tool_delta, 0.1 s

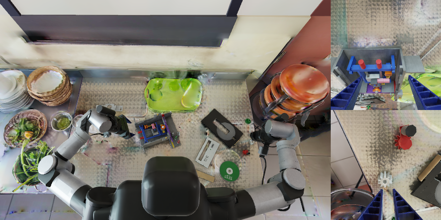R 559 1117 306, 0 100 0, -97 0 25, 18. L -181 1072 360, 38 92 13, -34 0 94, 77. Camera 1171, 2 91 41, 100 -2 0

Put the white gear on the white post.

R500495502500501503499 L500500500500500500501
